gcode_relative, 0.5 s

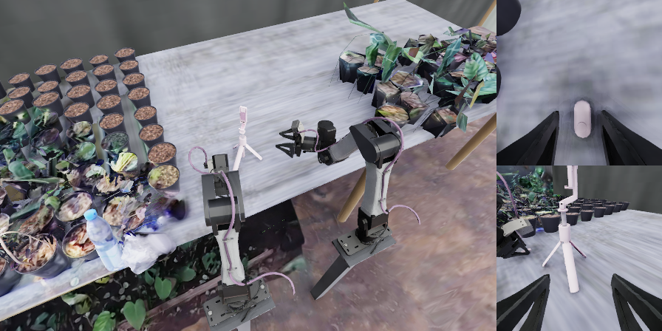R 453 -143 1028, 66 74 -13, 75 -66 1, 65. L 451 178 910, 60 16 -78, -5 -97 -24, 41. Camera -168 285 1821, 56 -25 -79, -42 -91 0

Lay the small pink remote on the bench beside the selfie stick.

T1 G91 G1 X-1.7 Y-11.6 Z1.6 A-0.8 B0.9 C2.0 S65.3
T2 G91 G1 X0.0 Y0.0 Z0.0 A0.0 B0.0 C0.0 S42.5
